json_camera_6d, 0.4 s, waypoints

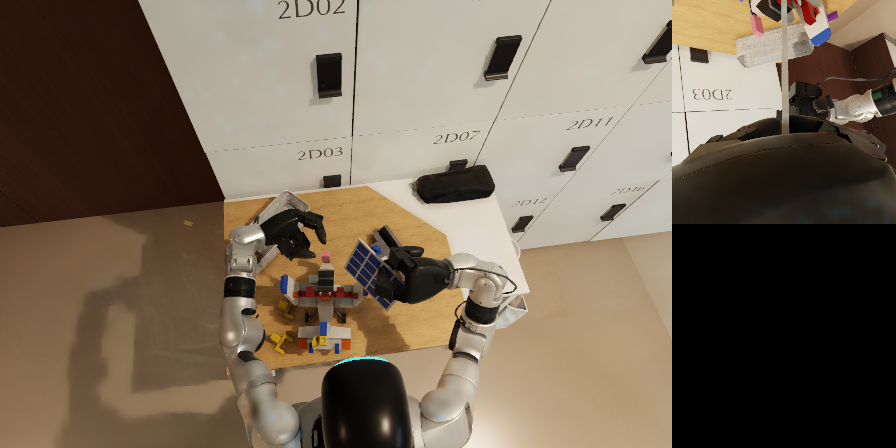R 85 82 837, -68 -20 71, -68 53 -50, 2, tips -27 80 126, -25 88 122, -56 43 54. L -37 49 893, 79 54 -29, 61 -70 37, 25, tips 7 68 130, 4 99 132, 43 42 58. Camera 1115, 0 -47 -88
{"right": {"position": [0.085, 0.082, 0.837], "rotation": [0.279, 0.824, 0.493, -0.680, 0.532, -0.504], "gripper": 0.002, "thumb": [-0.027, 0.080, 0.126], "index": [-0.025, 0.088, 0.122], "middle": [-0.056, 0.043, 0.054]}, "left": {"position": [-0.037, 0.049, 0.893], "rotation": [0.003, 0.471, 0.882, 0.610, -0.700, 0.372], "gripper": 0.025, "thumb": [0.007, 0.068, 0.130], "index": [0.004, 0.099, 0.132], "middle": [0.043, 0.042, 0.058]}}

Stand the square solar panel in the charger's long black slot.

{"right": {"position": [0.059, 0.092, 0.848], "rotation": [0.358, 0.736, 0.574, -0.637, 0.642, -0.427], "gripper": 0.000, "thumb": [-0.027, 0.080, 0.126], "index": [-0.025, 0.088, 0.122], "middle": [-0.056, 0.043, 0.054]}, "left": {"position": [-0.037, 0.049, 0.894], "rotation": [0.003, 0.471, 0.882, 0.610, -0.700, 0.371], "gripper": 0.023, "thumb": [0.007, 0.067, 0.130], "index": [0.004, 0.100, 0.132], "middle": [0.043, 0.042, 0.058]}}
